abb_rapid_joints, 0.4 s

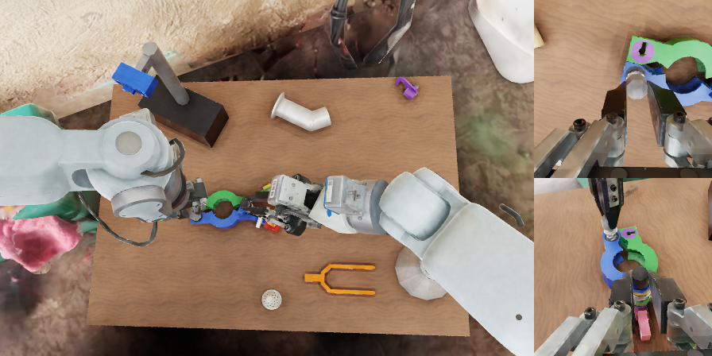R joints -48 38 -31 84 23 14 -36, 320 -72 155, 13 84 -53, 99 -15 1, 14. L joints 4 -65 73 -98 -149 -11 -70, 305 20 153, -1 1 -100, 32 -95 -1, 16. Camera 147 -199 967, 26 11 -96, 3 -99 -11
T_ROB_R: MoveAbsJ [-47.7,38.2,-31.2,84.4,23.5,13.6,-35.8], vmax, fine, tool0;
T_ROB_R: g_MoveTo 14.4;
T_ROB_L: MoveAbsJ [4.5,-65.0,73.0,-98.1,-149.0,-11.1,-70.5], vmax, fine, tool0;
T_ROB_L: g_MoveTo 16.4;

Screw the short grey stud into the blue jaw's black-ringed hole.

T_ROB_R: g_MoveTo 0.0;
T_ROB_L: MoveAbsJ [-1.3,-66.0,80.7,-98.4,-139.7,17.6,-63.7], vmax, fine, tool0;
T_ROB_L: g_MoveTo 0.5;
